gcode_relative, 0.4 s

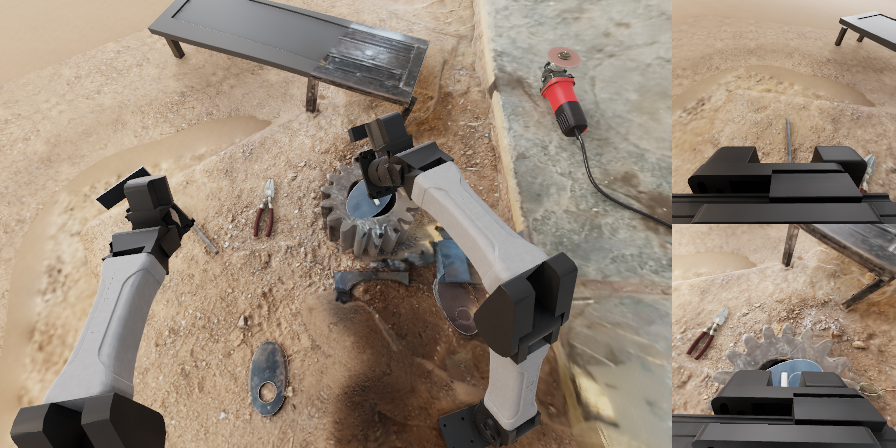R 512 -204 144, 57 6 -82, 9 -100 -2, 7. L 569 248 137, 71 31 -63, 44 -89 6, 23. Camera 164 -13 764, 43 -12 -90, -29 -96 -1

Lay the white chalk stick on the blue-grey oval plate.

T1 G91 G1 X-0.7 Y0.3 Z0.3 A0.0 B0.2 C0.0 S0.0
